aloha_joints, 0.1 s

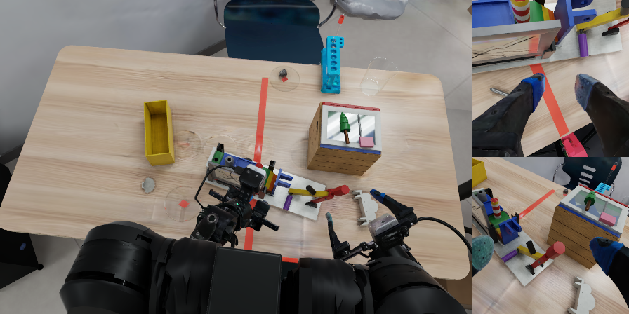R joints -56 28 21 112 7 28 23, 191 -182 211, 83 49 -26, 54 -83 15, 93. L joints 21 -4 27 113 -2 2 55, 202 2 110, 48 -36 -80, -40 -90 16, 30. Camera -6 22 863, 38 5 -92, 13 -99 0
[0.367, -0.068, 0.477, 1.980, -0.042, 0.038, 0.965, 0.32, -0.982, 0.483, 0.369, 1.962, 0.125, 0.485, 0.409, 1.00]

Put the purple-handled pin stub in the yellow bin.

[0.230, -0.010, 0.589, 1.842, -0.025, 0.194, 1.070, 0.31, -0.982, 0.483, 0.369, 1.962, 0.125, 0.485, 0.409, 1.00]
